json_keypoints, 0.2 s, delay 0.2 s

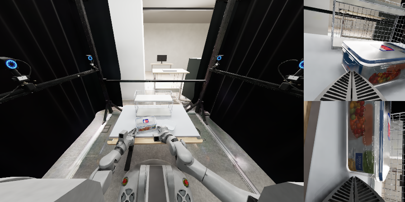R 448 -28 16, 86 24 -45, 44 10 89, 0. L 414 177 24, 94 -25 -23, -23 -97 12, 0. Base. Camera -123 26 621, 87 1 -49, 1 -100 0
{"right": {"points": [345.5, -57.0, 70.7, 444.0, -29.3, 7.3, 452.9, -27.2, 25.1]}, "left": {"points": [301.1, 207.7, 51.7, 411.5, 167.6, 24.9, 416.1, 186.9, 22.6]}, "base": [0.0, 0.0, 0.000]}

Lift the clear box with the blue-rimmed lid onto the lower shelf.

{"right": {"points": [338.6, -34.3, 74.1, 436.9, -6.0, 10.5, 445.8, -3.9, 28.3]}, "left": {"points": [300.1, 189.9, 51.7, 410.3, 149.7, 24.5, 414.9, 169.0, 22.2]}, "base": [-0.1, 0.0, 0.000]}
